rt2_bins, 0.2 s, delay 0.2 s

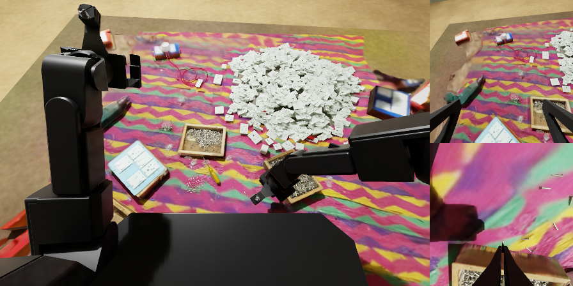R 408 -173 62, -1 0 -100, 82 57 -1, 3. L 604 266 446, 83 9 -55, 1 -99 -15, 99. Base. Camera 219 24 751, 49 1 -87, 0 -100 -1

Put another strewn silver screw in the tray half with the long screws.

0 129 105 129 130 129 132 255 128 128 128 128 128 128 2 128 128 128
